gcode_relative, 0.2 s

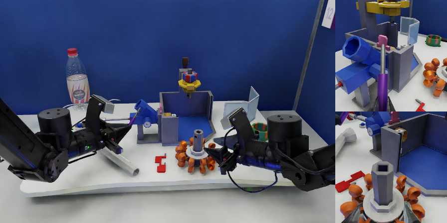R 317 -121 76, 68 69 -26, 71 -70 0, 42. L 381 96 99, 62 -78 -8, -78 -62 0, 9. Camera -209 29 465, 88 -6 -48, -7 -100 0

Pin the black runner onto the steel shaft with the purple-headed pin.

T1 G91 G1 X9.4 Y10.5 Z-4.1 A0.0 B0.0 C0.2 S42.3
T2 G91 G1 X0.0 Y0.0 Z0.0 A0.0 B0.0 C0.0 S0.0
